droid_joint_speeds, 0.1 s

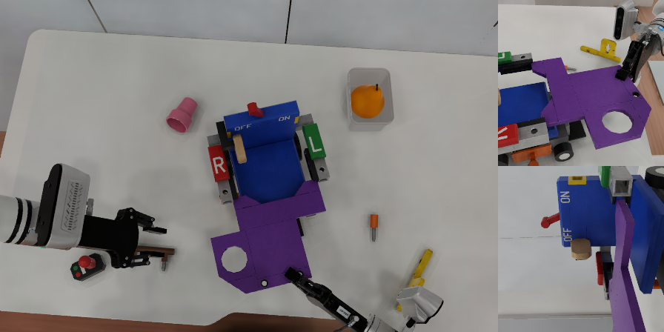R joints -17 119 -111 -44 -43 -78 116, 223 -52 118, 58 82 0, 0 1 -100, 8. L joints -14 -89 86 85 89 95 -99, 265 168 177, -2 -71 -71, -100 3 0, 32. Camera 160 18 920, 30 1 -95, 2 -100 0

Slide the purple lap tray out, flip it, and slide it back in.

[0.10, 0.02, 0.01, 0.03, 0.03, 0.05, 0.01, 1.00, 0.00, 0.00, 0.00, 0.00, 0.00, 0.00, 0.00, 0.47]
